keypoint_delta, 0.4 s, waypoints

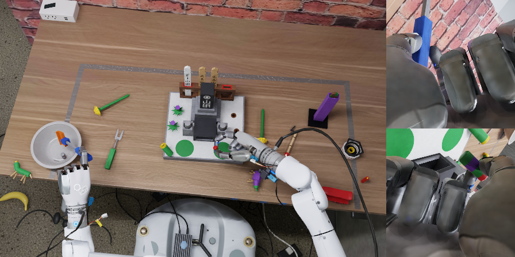R 73 1211 434, -91 38 -13, -3 -38 -92, 11, tips -20 -153 235, -18 -171 236, -2 -142 143, 18 -144 136, 36 -150 126. L -349 1206 411, -30 44 84, -9 -90 44, 13, tips -41 152 228, -42 173 229, -14 143 136, 7 145 130, 26 152 122. Camera 1352, 0 92 38, 100 0 0

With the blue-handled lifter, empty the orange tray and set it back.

R460486527533547463538555474t500500500i500500500 L508503503497527486484500492t500499500
